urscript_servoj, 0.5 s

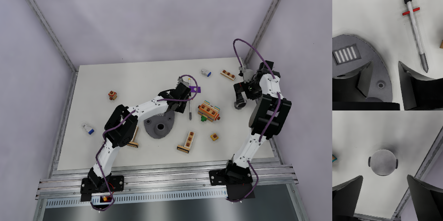R joints -24 111 90 -53 -14 -37, 382 -449 89, 34 12 -93, 27 -96 -2, 94. L joints -50 128 102 -29 -18 -18, 384 -77 53, 59 -22 -78, -41 -91 -6, 51. Camera -179 4 974, 50 -2 -86, -6 -100 -1
servoj([-0.4215, 1.9294, 1.5755, -0.9239, -0.2432, -0.6500]) # right
rq_move(1) # right
servoj([-0.8715, 2.2380, 1.7841, -0.5021, -0.3210, -0.3133]) # left
rq_move(117) # left

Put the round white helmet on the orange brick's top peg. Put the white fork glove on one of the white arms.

rq_move(2) # right
servoj([-0.7383, 2.1392, 1.7140, -0.5564, -0.2639, -0.3482]) # left
rq_move(114) # left
